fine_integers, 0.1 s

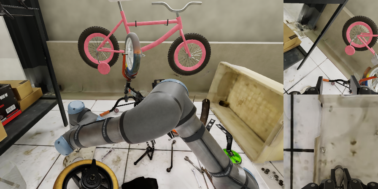R 555 249 42, 16 17 -97, -19 -96 -20, 17. L 444 283 736, 84 4 -55, 38 -76 52, 48. Camera -127 -11 705, 88 -15 -45, -17 -99 0
55491,24919,4244,-29346,3076,-2175,1738,44424,28277,73627,23666,8915,13036,4825

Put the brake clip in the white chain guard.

55794,25089,3108,-29324,3106,-2194,0,44420,28281,73628,23668,8911,13030,4821
